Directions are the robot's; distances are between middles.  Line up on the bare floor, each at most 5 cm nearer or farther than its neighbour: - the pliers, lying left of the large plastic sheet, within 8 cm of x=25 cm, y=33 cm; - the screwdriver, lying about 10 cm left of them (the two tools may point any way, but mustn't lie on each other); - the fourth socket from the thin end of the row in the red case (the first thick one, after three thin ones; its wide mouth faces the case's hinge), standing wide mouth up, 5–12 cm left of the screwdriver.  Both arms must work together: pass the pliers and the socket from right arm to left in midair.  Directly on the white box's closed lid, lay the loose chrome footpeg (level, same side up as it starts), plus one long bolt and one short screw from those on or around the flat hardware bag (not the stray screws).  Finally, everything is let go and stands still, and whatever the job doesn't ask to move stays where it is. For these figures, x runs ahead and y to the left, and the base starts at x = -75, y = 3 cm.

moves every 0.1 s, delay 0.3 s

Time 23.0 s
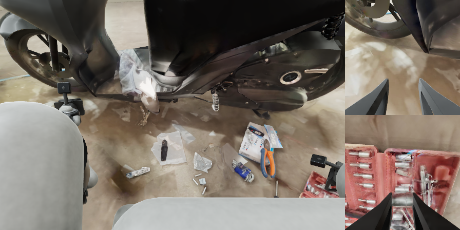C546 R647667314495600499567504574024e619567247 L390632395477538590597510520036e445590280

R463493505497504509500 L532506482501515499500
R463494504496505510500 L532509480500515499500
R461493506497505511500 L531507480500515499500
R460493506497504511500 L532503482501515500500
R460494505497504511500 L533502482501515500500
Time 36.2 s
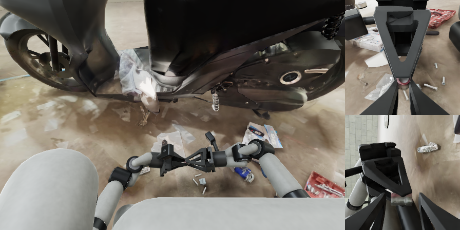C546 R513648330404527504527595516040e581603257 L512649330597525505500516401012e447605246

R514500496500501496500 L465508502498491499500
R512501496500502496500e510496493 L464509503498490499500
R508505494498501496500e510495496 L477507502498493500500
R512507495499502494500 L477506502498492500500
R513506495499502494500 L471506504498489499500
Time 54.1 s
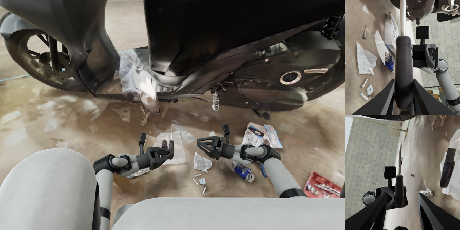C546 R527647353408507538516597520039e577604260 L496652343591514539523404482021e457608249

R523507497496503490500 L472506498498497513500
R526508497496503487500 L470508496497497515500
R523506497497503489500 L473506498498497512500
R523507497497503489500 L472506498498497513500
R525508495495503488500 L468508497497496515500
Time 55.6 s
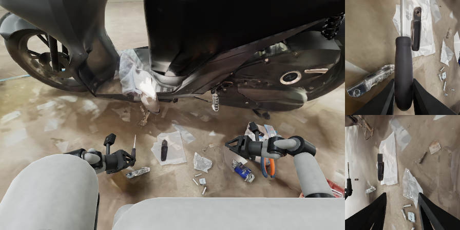C546 R562656353436561546569573499039e582603254 L455663339553572545580440501021e450607243

R522505498497503489500 L470504499499497513500
R528506497496503486500 L467506499498496515500
R523505498497503489500 L472504499499497513500
R522504499497503489500 L471504499499497513500
R529505499496503486500e508495502 L465506498498496516500
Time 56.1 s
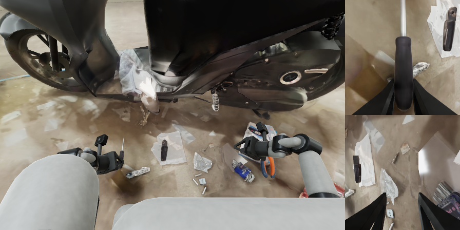C546 R573660352452575545582557491039e583603255 L441666338532584544592461508021e448606242

R524503499497503489500e509495502 L471505499498497513500
R524503499497503490513 L472507499498497512500
R526507498497503488513 L465508501498496515500
R523506498497503489508 L471507501498497513500
R525505499497503488512 L478514505499498510500
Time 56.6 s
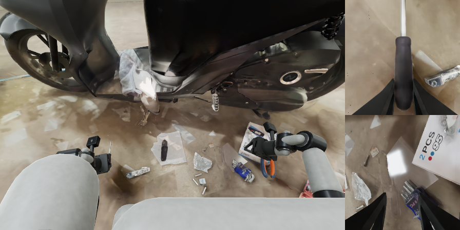C546 R583661352467584544589542485044e585602255 L428669337512590543597480513021e447605243

R528506499496504487512 L478521509499498509500
R523505499497503489507 L481518506499498507500
R521504499497502490515 L491514508500499503500
R522504499497502489514 L497514512
R524504499497503489509e492502506 L498515510
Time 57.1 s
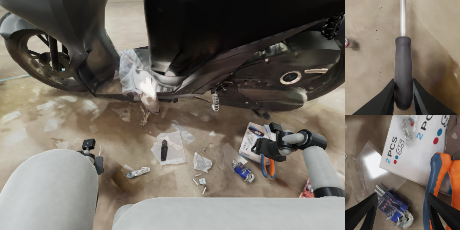C546 R596664351487590541595523479062e585601257 L416678337494592539598499518021e446605248

R515502499498502493500e490503504 L499508506
R505504500499502497507 L500504505
R506505500499501497507 L500503504
R509505499498501496505 L500504502
R507503500499501496500 L500503501
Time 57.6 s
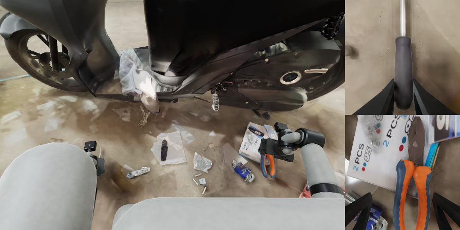C546 R605665351502592538596508475078e584601259 L415683341493592539598500518020e447604252

R508502501499501496500e493502504 L501502502
R508503500499501496500e492502504 L501502503
R504504500499501498500 L501503503
R503502499 L501502502
R502501499 L500500502
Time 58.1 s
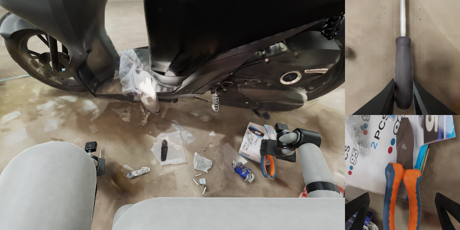C546 R609667352510593536596500473081e583601261 L415685341493592539598500519020e447604253

L500499502
L500499502
L500499502
L500499502
hold
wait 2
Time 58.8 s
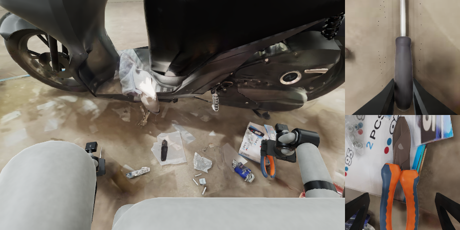C546 R610668351511593535596499473081e582601262 L414686341492592539598500519020e447604254

hold
R499503500500502500500 L501499500500500500518
R498506501 L501499500500500500518
R498509502500503500500 L501499500500501500513
R500509503500503500500
R500508504 L500496498
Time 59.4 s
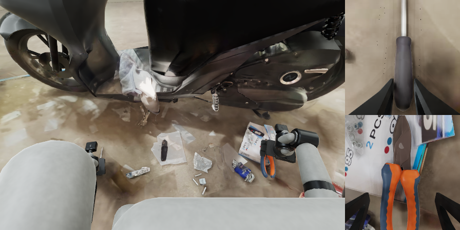C546 R609670351510593535596500472081e581602262 L414686342492591540598500519036e447604254

R501508504e490500508 L500493496
R501507504e490500508 L500483494
R496508505 L500480488
R497504504 L498486490
R499502504 L499489491
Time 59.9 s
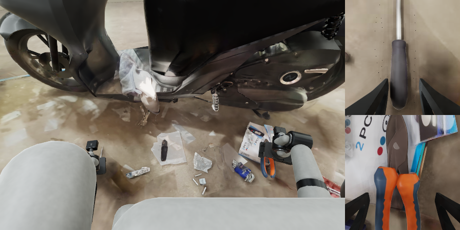C546 R610674352513593534595498469081e578602265 L416683342493591540599500517037e447604252

R499501504 L500488491
R499502502 L499486492
R498502502 L499488494
R497501502 L500491494
R497501502 L500492494
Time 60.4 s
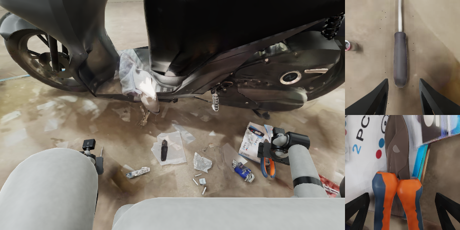C546 R611676353513593534595499468081e577601267 L416676338493591540599500517037e446605247

R497501502 L499492494
R498501502 L498492494
R498502502e494500503 L498492495
R497502501e494501502 L499495496
R496502500500500501460 L498498497
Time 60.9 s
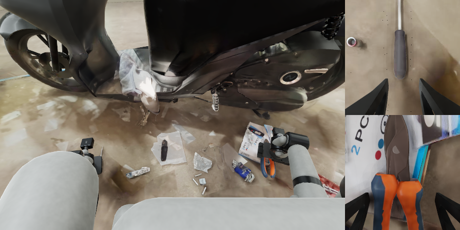C546 R611677354513593534595499468081e577601267 L416672337493591540599500517037e446605244

R497501500500500501460 L499499497
R498501500500500501460 L498499498
R500501499500500500460 L498499498
R500500499500500500460 L498499498
R501500500500500500460 L498499498
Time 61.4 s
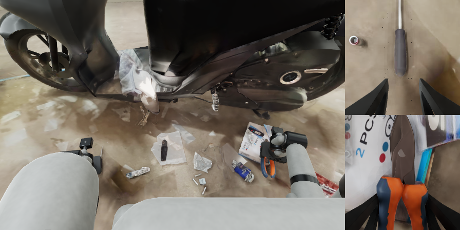C546 R610677355512593535595500469053e576601268 L416671336493591540599500517037e446605244

R500499501 L499499499
hold
hold
hold
R500492499 L504498500500500498500
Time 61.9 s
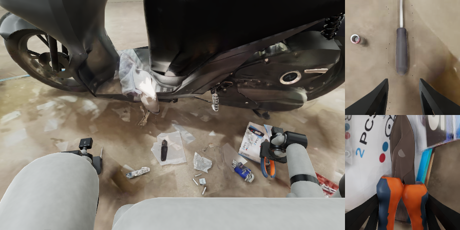C546 R610677355512593535595499469053e576601268 L416671336493591540598500517037e446605243

R500484499 L508497500501500496500
R495472496501499502490 L516495501502502492500
R491465494502499503490 L524495500502503488500
R480468499504498508490 L531495501502504484500
R469480500504496513490 L530493501503504484500
R472489500503496512490 L522494501502503488500
